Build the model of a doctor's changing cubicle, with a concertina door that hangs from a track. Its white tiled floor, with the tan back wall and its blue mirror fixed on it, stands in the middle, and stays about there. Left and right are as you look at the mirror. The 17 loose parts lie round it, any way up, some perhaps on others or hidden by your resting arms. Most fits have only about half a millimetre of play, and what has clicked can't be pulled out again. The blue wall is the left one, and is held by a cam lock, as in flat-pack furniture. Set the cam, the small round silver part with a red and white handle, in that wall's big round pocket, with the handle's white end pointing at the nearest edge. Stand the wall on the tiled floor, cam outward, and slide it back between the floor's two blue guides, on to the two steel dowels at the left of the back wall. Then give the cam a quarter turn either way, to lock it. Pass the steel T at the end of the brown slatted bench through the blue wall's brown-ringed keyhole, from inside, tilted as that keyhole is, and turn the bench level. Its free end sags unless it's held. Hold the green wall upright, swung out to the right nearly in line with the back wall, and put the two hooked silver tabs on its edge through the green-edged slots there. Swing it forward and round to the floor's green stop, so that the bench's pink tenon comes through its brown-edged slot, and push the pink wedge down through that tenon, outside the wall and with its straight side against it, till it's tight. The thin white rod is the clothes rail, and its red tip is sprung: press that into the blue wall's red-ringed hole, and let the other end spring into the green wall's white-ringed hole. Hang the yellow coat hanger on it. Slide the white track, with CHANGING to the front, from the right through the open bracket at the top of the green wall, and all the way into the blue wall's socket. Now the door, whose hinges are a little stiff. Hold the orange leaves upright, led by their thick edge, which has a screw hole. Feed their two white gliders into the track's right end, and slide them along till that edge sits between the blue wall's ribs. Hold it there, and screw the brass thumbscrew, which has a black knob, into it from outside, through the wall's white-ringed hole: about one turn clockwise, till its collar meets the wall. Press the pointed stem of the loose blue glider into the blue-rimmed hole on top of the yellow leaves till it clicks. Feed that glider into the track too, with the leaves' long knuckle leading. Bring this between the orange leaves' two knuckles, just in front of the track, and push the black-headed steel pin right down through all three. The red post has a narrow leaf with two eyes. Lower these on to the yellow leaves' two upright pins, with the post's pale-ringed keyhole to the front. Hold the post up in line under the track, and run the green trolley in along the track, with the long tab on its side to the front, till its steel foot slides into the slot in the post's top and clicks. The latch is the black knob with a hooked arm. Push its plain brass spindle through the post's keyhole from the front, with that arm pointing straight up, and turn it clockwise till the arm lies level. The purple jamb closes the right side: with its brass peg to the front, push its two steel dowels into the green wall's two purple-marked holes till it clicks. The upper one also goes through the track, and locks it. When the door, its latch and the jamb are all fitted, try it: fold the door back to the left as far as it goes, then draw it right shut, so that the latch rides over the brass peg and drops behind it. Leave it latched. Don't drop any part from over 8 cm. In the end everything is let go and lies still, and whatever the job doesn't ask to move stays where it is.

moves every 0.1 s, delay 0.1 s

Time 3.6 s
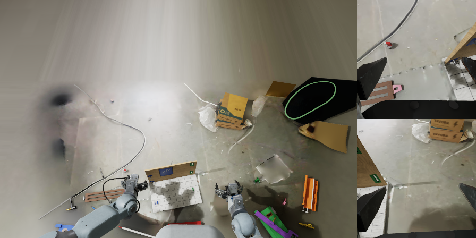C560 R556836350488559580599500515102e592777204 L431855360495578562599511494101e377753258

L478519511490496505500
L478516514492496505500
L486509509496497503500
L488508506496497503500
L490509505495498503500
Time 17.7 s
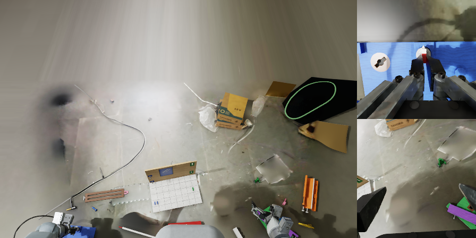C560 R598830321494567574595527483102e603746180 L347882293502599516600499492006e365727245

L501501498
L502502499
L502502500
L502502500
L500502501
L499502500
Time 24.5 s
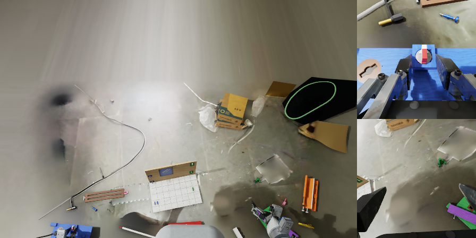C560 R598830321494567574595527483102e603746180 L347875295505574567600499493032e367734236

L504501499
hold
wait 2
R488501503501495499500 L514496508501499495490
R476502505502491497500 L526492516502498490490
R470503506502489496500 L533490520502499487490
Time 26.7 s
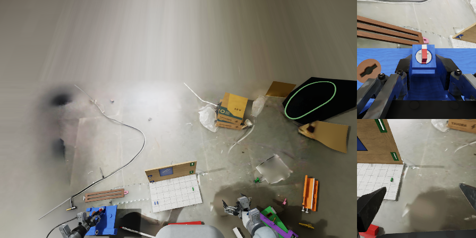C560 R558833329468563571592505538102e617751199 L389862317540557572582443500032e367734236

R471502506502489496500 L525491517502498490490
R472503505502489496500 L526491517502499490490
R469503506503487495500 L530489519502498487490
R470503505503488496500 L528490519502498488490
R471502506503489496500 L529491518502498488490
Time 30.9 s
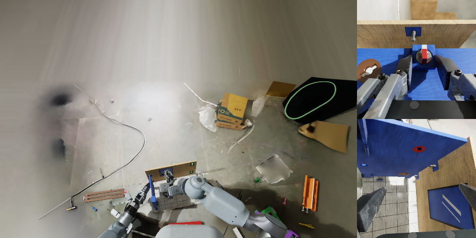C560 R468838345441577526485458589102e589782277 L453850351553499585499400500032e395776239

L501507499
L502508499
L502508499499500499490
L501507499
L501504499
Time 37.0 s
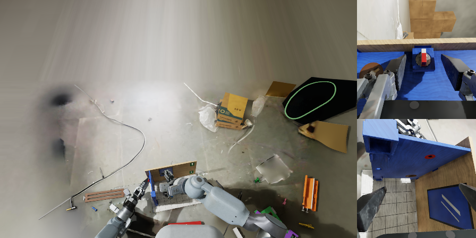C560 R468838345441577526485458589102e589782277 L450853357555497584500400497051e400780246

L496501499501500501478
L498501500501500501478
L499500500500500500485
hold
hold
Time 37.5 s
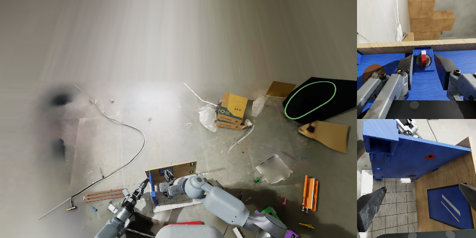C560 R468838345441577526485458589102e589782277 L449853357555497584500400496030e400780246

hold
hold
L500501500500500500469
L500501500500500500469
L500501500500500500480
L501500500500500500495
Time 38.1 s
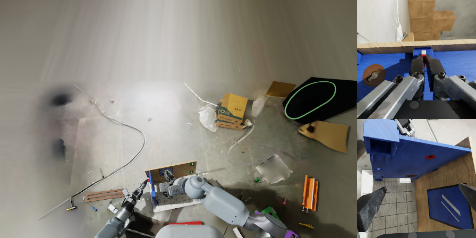C560 R468838345441577526485458589102e589782277 L449853357555497584500400496005e398779246

L501500500500500500495
L500500500500500500495
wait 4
L500500501493500499495
L500501503486500497495
L501500502483501496495
L501500501482500497495
L501500501482500497495
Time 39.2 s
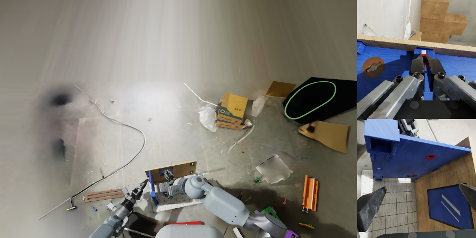C560 R468838345441577526485458589102e589782277 L449854357555513582495402519005e391773243

L501500501482500496495
L500500501482500496495
L500500501482500497495
L500500501482500497495
L500500501483500497495
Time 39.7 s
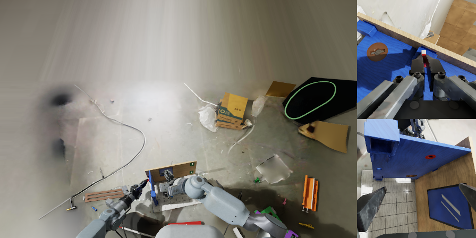C560 R468838345441577526485458589102e589782277 L449854357557536574489414550005e383764241

L500500501483501497495
L500500501482501496495e498497499
L500500501482500496495e502502497
L499500502483499496495
L500500501483500497495
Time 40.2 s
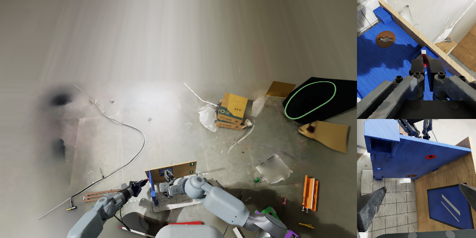C560 R468838345441577526485458589102e589782277 L449854357561554558484436575005e383764241

L500500501483500497495e537540483
L499500502482498495495e545545489
L499500502482498494495
L499500502482498495495
L500500502483499496495
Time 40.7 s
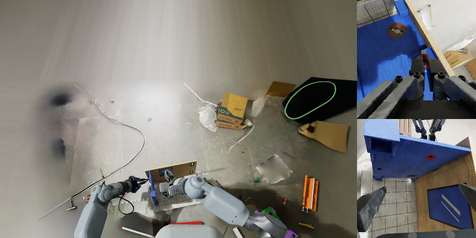C560 R468838345441577526485458589102e589782277 L449854356565566538482465592005e397777242

L500500502483499495495e526518526
L500501501482499495495e522514531
L500501502482499495495
L500501502482500496495
L499501501489500498495e511503523
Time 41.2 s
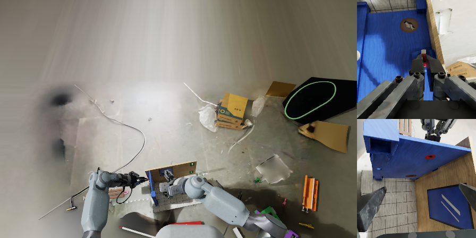C560 R468838345441577526485458589102e589782277 L449854356569571515481497598005e406783253

L500501502496499499495e510505508
hold
hold
hold
L500501500500500500514
L500500500500500500507
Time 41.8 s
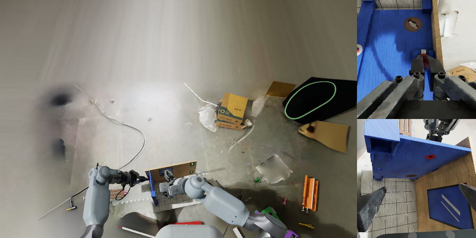C560 R468838345441577526485458589102e589782277 L449854356570571513481501598006e408784258

L500500500500500500511e510505501
L500500500500500500506e509505501
L501498501500499499505
L498499501
hold
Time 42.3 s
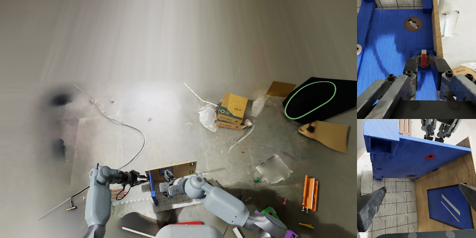C560 R468838345441577526485458589102e589782277 L450854356570570513481501598018e410785258

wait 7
L491491497
L482481495
L476477496
L478477496e498499497
L475494496503499507540e501502490
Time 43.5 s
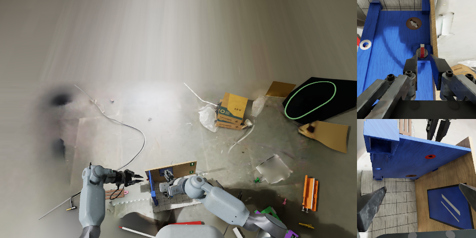C560 R468838345441577526485458589102e589782277 L441846354570571512481502598018e406783255

L473509499505497512540
L473518495504498514540
L471520495504498515523
L478515496503499512512
L478513493500500509500
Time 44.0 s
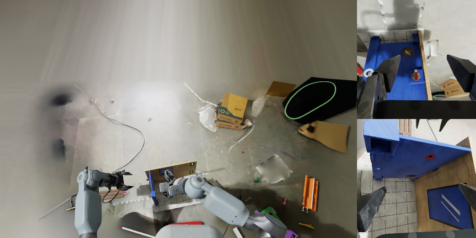C560 R468838345441577526485458589102e589782277 L426854353551583521477490597070e404783249

L472513493499500510500
L467515492499500511500
L482510494500501506500
L481509493498501505500e488492498
L473510491497501507500e484489501
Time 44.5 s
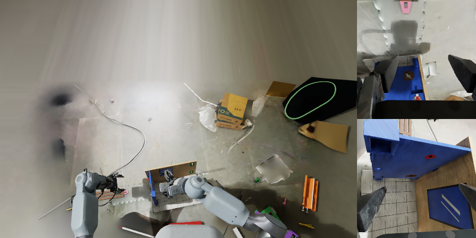C560 R468838345441577526485458589102e589782277 L414859351539590520479488597071e400780247

L465512490496501508500
L481508494497501505500
L480507495497501504500
L473509493496501506500
L464511491495501508500
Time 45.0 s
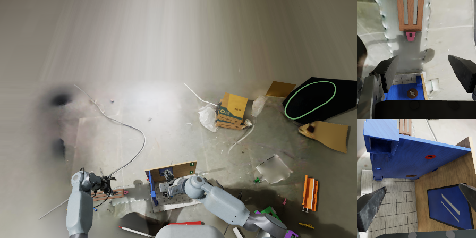C560 R468838345441577526485458589102e589782277 L399863348529595514481491598071e395776249

L481507494497501504500e488489504
L480507494497501504500e487489504
L471511492497501507500
L466512492496501508500
L480508494497501505500
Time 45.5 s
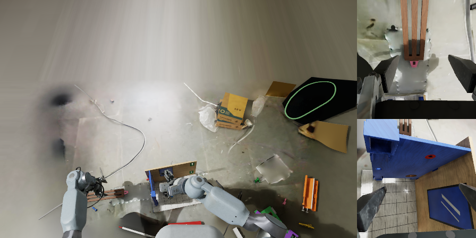C560 R468838345441577526485458589102e589782277 L385868345518598508483495598071e390772252

L480507495498501505500
L472510493497501507500e490490506
L468510492496501507500e489488507
L479507494497501505500
L484506495498501504500
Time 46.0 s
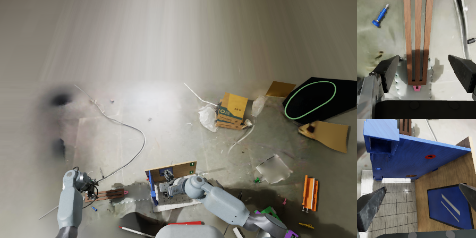C560 R468838345441577526485458589102e589782277 L373871342508600504484498599071e388768255

L484506495499501504500
L484506495499500503500
L487505496498500503500
L490504497498501503500
L493503499e495495503
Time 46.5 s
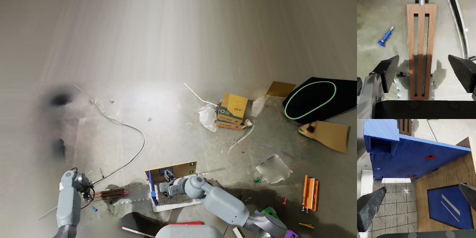C560 R468838345441577526485458589102e589782277 L365873340502600501485499599071e387767257

L494503498e495494502
L492502497499501502500
L494503498
L494503499499500502500
L496502499
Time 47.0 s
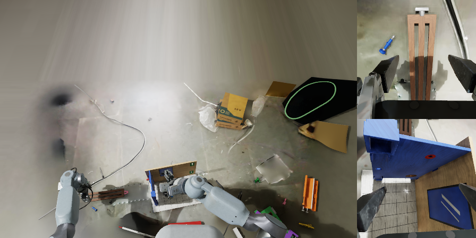C560 R468838345441577526485458589102e589782277 L362874339500600500485500599071e386766258

hold
L502501500
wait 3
L501512500499501500500
L501522500497502499500
L502518498497501499500
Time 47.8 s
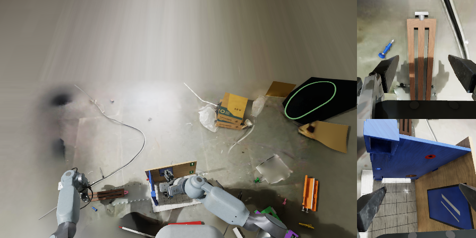C560 R468838345441577526485458589102e589782277 L362879340500600498487502599071e387767261

L498514499
L497514500499500500500
L500515499
L500513499
L499510499
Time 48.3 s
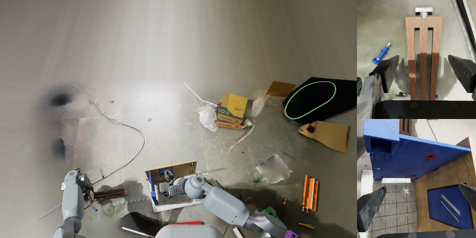C560 R468838345441577526485458589102e589782277 L362885339500600496487504599071e391769266

L500509499
L500508499
L500505499
L500504499
L500504501
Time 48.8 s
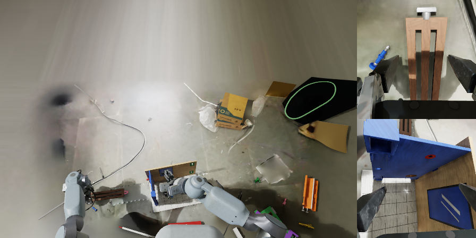C560 R468838345441577526485458589102e589782277 L362889339500600496486504599071e393770268

L500505500
L500505500
L500503500499500500460
L500501500499500500460
L500500500500500499460
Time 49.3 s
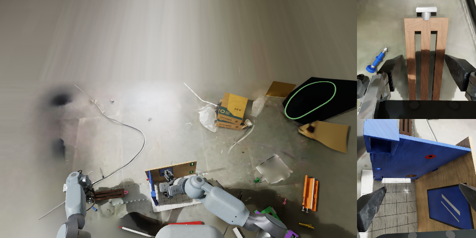C560 R468838345441577526485458589102e589782277 L362890340500600496486504599052e394770270

L500501498500500499460
L500500499500500500460
L500500499500500500460
hold
hold
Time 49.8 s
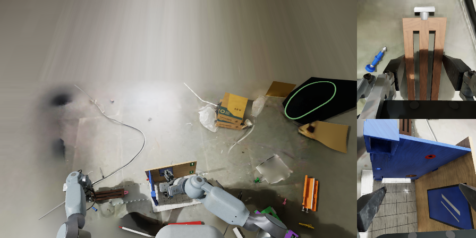C560 R468838345441577526485458589102e591781277 L362890339500600496486504599052e393770269

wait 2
R515501495503498498500 L500492499
R529502490505496497500 L500483499
R535503486505494496500 L499478502
R522502489504496498500 L500484504
R522501490504496498500e519495485 L502491502500504501490
R528501486504494497500e524491483 L503493500499508501490
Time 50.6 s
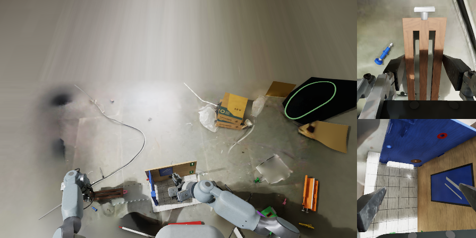C560 R481839340444578528476452584102e602777272 L362883339500600495488504599052e390768265

R536502487505495496500 L503493500499510501490
R523500492504497497500 L502495501500506501490
R522500490504496497500 L503497500500507501490
R528500487505494497500 L504498499499511502490
R536503485505494495500 L504499500499513502490
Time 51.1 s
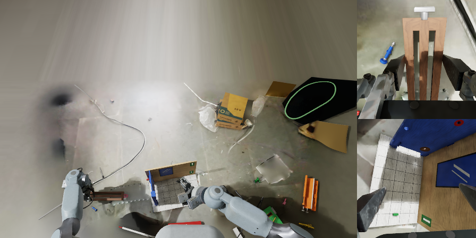C560 R496840335446579530466447578102e612771265 L363881338497600494503506600052e389767264

R522501488503496497500 L504499502500509501490
R521500488503496497500 L503499501500508501490
R528501487505495496500 L503498500499511502490
R535502486505494495500 L504498500499513502490
R523501488503496497500 L504498501500509501490
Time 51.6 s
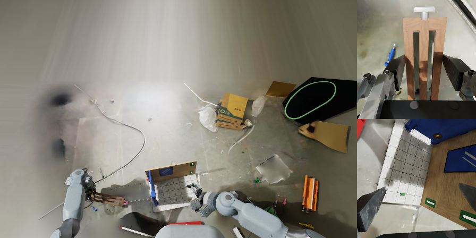C560 R511841330450580532455444570102e624761259 L365881338494600494522507597052e388767263

R523500489503496497500 L503498501500508501490
R528500486504495496500 L503499501499511501490
R535502485505494494500 L505499501499512501490
R522501488503496496500 L503498501500508501490
R522501488503496496500 L503497502500509501490
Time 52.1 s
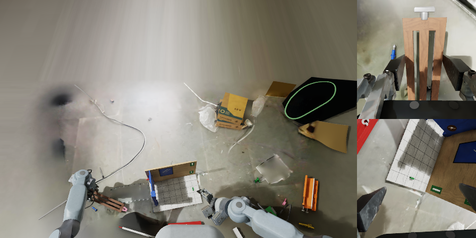C560 R525841325454582534446444563102e632749253 L367880338491599494537509593052e386765262

R528501487504495496500 L504498500499511502490
R535502484504494494500 L506499500499512502490e492490500
R523501488502496496500 L505499500500509501490e491489501
R522501488502496496500 L502498500499509501490
R528501487504495495500 L504498502499511501490
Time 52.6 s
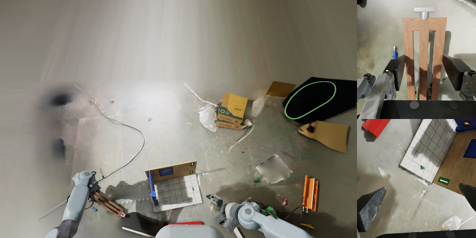C560 R537841320458583536437444554102e638737249 L369880337488599494552511585052e383762261

R535502484504494494500 L506498502500513502490
R522501487502496496500 L504498501500509501490
R523501488502496495500 L505499500500509501490e493490503
R528500487503494495500 L504499500499511501490e492488504
R536502485502494493500 L505499500499512502490
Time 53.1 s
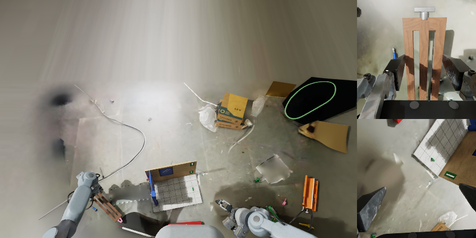C560 R552841315462584538428447544102e641724245 L371880337485599496566513574052e381759261

R524502488501496495500 L504499502500508501490
R523501489502496496500 L505499500500509501490
R528500487503494495500 L503499499499511502490e493488504
R537502484502494492500 L506500499499512501490e492487506
R525502488501496495500 L504499501500509501490
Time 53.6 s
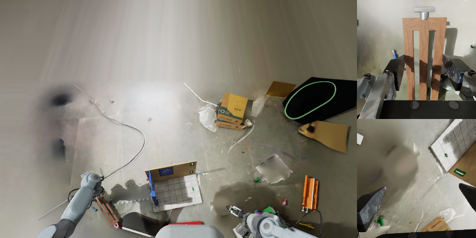C560 R567841309468586539419454535102e643711243 L373880336482598498578516560052e379756262

R524502489501496495500 L504498501500509501490
R530501488502495494500 L505499500499511501490
R538501486502494493500 L506500500499512501490
R526501489501496495500 L504499501500508501490e495488507
R524501490500497495500 L504499500500508501490e494486509
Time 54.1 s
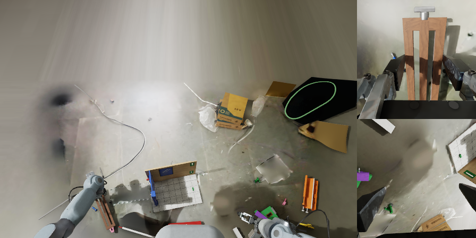C560 R581841304473588539412461527102e643701242 L375880336480598500587517547052e377753263

R523500491501496496500 L502498501499509502490
R524500491501496496500 L504499500499508501490
R520501492501497496500 L504499501500507500490
R516501493501498497500 L503499501500505500490
R513501493500498498500e498491506 L502499501500504501490e497490508
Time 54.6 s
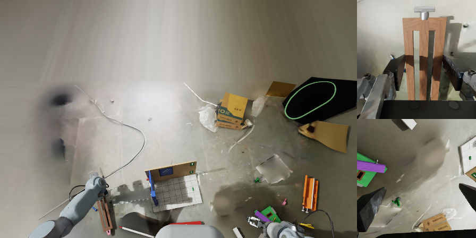C560 R590841301476588540408466520102e642695242 L376880335478598502591520535052e376749265

R510501495e499492506 L502499502500503500490e497489509
R505500498 L503499501500509501490
R502500499 L504500500500514502490
L507501498499512501490
L508500499499512501490e498491508
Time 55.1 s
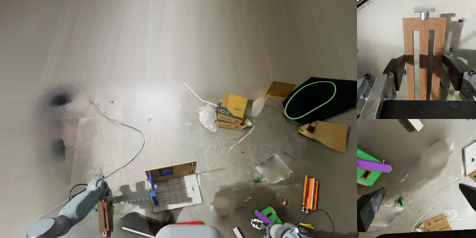C560 R592841299476589539408467519102e642693243 L378880335477597505595521521052e375746267

L506499501499515502490e497488509
L505499500499513501490
L504500500499506500490
hold
L499499502
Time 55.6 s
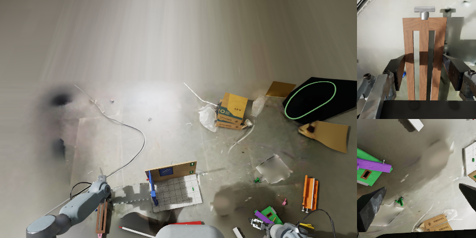C560 R592841299476589539408467519102e642692243 L380880334477597507597523505052e374743269

L499499501
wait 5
L503500500500508501490
L507501499499516502490
L511502497498519501490
L511502497498519501490
L509501497498519501490e498488510
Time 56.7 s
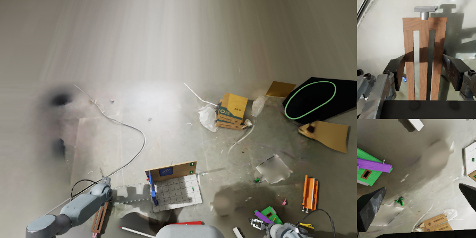C560 R592841299476589539408467519102e642692243 L383881335476596512594526480052e374741270

L510501496498519501490e498487512
L508500498498519502490
L509501497498519501490
L510502497498519501490
L509502497498518501490
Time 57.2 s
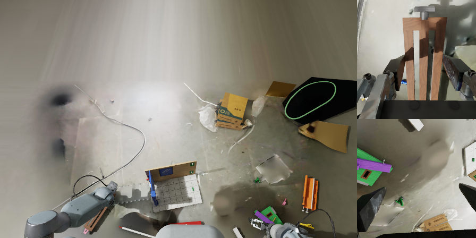C560 R592841299476589539408467519102e642692243 L387881333478596517581528448052e373737274

L510501497498519501490e501490512
L509501497498519501490e501488513
L509501497497520501490
L510501497497519501490
L510500498498518501490
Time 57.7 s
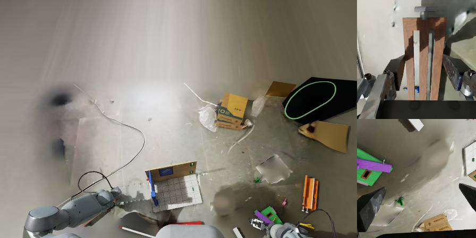C560 R592841299476589539408467519102e642692243 L390882332482596520557527422052e374733278

L510501497498519501490
L509501497497519501490
L509501497497519501490e503492513
L509500498497519501490e504491513
L509500497497519501490
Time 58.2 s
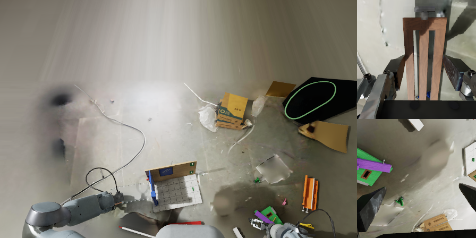C560 R592841299476589539408467519102e642692243 L395882331487597522526525407052e374730282

L508500497497519501490
L509500497497519501490
L509500497497519501490
L509500497497519501490
L508500497496519501490
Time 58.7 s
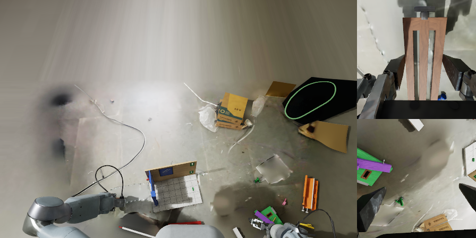C560 R592841299476589539408467519102e642692243 L399882330492597521491520403052e376727286

L508500497496519501490
L507500498497519501490
L507500497497518501490
L507500497496518501490
L507500498496519501490
